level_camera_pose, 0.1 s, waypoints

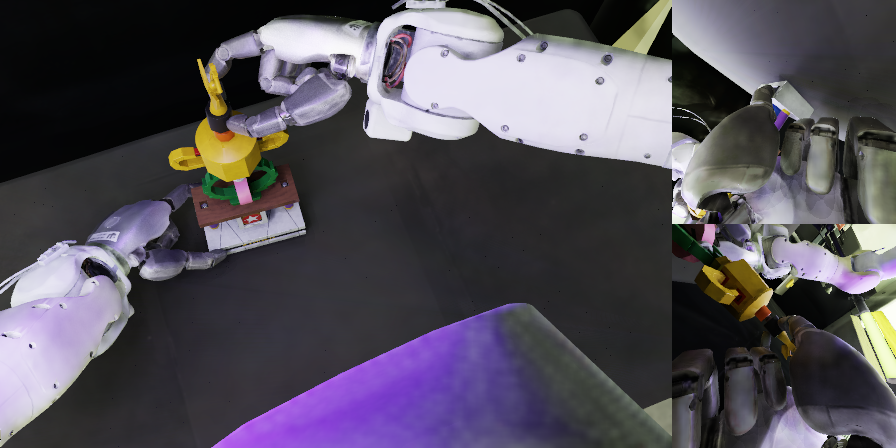R -107 508 327, -80 40 -45, 49 0 -87, 21, tips -29 -81 198, -24 -107 195, -14 -76 99, 6 -79 90, 22 -88 79. L -174 769 303, 61 77 18, -28 -1 96, 70, tips -54 58 199, -52 142 199, -18 73 100, 1 74 93, 22 80 85. Camera 789, 0 93 38, 100 0 0
R473627332420540455549500413021t500500500i500500500m500500500r500500500l500500500 L456692326561577518472499596070t500500500i500500500m500500500r500500500l500500500

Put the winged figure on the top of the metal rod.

R474627331413540472530500405000 L457692326561577518472499596027
